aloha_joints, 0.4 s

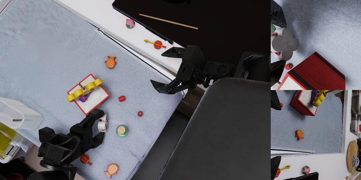R joints 59 -11 -3 -143 -7 24 4, 268 -217 163, 81 15 -57, 17 -98 -2, 95. L joints -17 18 -24 -68 125 60 61, 316 21 27, -14 -61 -78, 43 -75 50, 72. Camera 176 27 926, 12 -19 -97, -84 -55 0
[-0.294, 0.312, -0.412, -1.183, 2.188, 1.053, 1.057, 0.76, 1.023, -0.186, -0.046, -2.498, -0.128, 0.421, 0.062, 1.00]

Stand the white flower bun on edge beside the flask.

[-0.289, 0.313, -0.411, -1.189, 2.185, 1.049, 1.060, 0.89, 0.930, -0.306, -0.042, -2.500, -0.170, 0.516, 0.108, 0.52]
